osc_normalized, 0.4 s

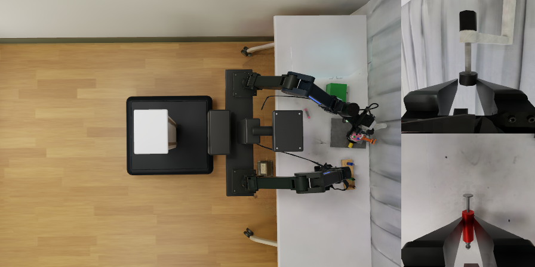R 394 -186 39, -1 8 -100, 99 12 0, 16. L 545 7 290, 81 -56 -18, 57 82 0, 30. Camera -266 -50 1983, 2 2 -100, 100 1 2

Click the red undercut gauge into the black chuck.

[0.000, 0.003, 0.008, 0.000, 0.000, 0.000, 0.90, 0.000, 0.000, 0.000, 0.000, 0.000, 0.000, 0.62]
